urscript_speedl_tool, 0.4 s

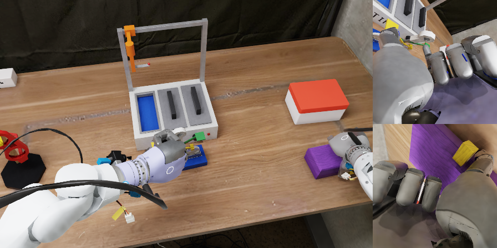R 459 857 525, 50 86 12, -6 17 -98, 82, tips -75 -113 231, -74 -214 231, -30 -142 132, -9 -145 128, 10 -152 121. L -57 689 463, -16 38 91, 97 -9 21, 52, tips -61 142 217, -60 205 218, -24 158 120, -4 160 116, 15 165 107. Camera 885, 0 79 61, 100 0 0

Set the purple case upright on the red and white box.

speedl(in_tool([0.000, 0.000, 0.000, 0.00, 0.00, 0.00]), a=5) # right
rq_move(151) # right
set_thumb([0.000, 0.000, 0.000]) # right
set_index([0.000, 0.000, 0.000]) # right
set_middle([0.000, 0.000, 0.000]) # right
set_ring([0.000, 0.000, 0.000]) # right
set_little([0.000, 0.000, 0.000]) # right
speedl(in_tool([-0.001, 0.062, 0.003, -0.18, 0.03, 0.14]), a=5) # left
rq_move(109) # left
set_thumb([0.000, 0.000, 0.000]) # left
set_index([0.000, 0.000, 0.000]) # left
set_middle([0.000, 0.000, 0.000]) # left
set_ring([0.000, 0.000, 0.000]) # left
set_little([0.000, 0.000, 0.000]) # left
